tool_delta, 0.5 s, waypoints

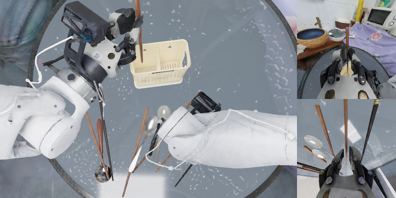R 89 925 94, 6 100 7, 75 0 -66, 15. L -24 582 282, 61 5 79, 79 -10 -61, 6. Camera 943, 0 97 22, 100 0 0

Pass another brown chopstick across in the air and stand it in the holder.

R502500507500501500499 L500500500500500500494
